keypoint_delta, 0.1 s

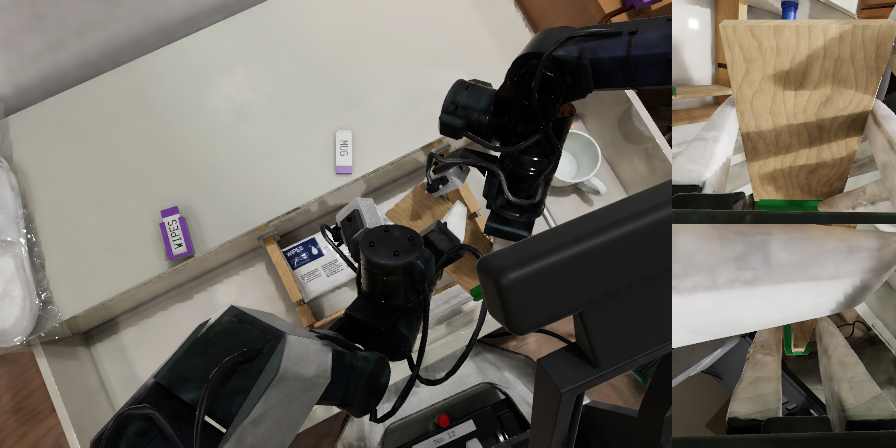R 198 631 77, -1 74 -67, 42 62 67, 22. L 121 639 117, 42 62 67, 55 -76 36, 76. Camera 762, 0 98 19, 100 0 0

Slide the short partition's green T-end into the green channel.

R500500500498497497502503503 L500500500478530486522470515
